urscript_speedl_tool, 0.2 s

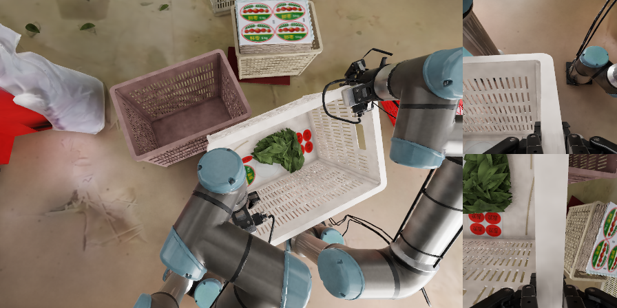R 354 538 314, 2 90 44, -36 -40 84, 26. L 30 610 -47, 13 95 -29, -92 0 -39, 27. Camera 1186, 2 98 21, 100 -2 0

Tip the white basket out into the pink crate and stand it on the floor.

speedl(in_tool([0.010, 0.014, -0.033, -0.08, 0.00, 0.02]), a=5) # right
rq_move(255) # right
speedl(in_tool([-0.010, 0.023, -0.021, -0.01, -0.09, 0.03]), a=5) # left
rq_move(254) # left
